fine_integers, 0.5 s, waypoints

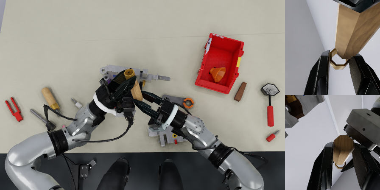R 302 18 178, 40 91 15, -89 34 32, 24. L 333 38 256, 60 -64 48, 80 39 -46, 24. Camera 137 -6 823, 26 2 -97, 8 -100 0
30223,1757,17762,-6237,14098,12049,2361,33344,3800,25641,1545,11398,-12326,2390

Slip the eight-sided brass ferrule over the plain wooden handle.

31505,2449,18049,-6256,12321,12311,1036,33793,3829,26599,3006,11167,-11093,957
